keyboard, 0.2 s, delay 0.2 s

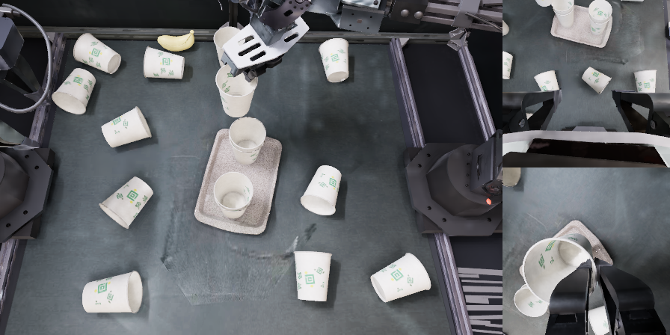R 21 512 401, -27 95 13, 75 13 65, 2. L -277 433 252, 48 88 1, 4 -1 -100, 63. Camera 711, 4 92 40, 100 -5 0

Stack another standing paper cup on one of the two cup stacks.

R> a2 f3 s29 q5 l1 x2
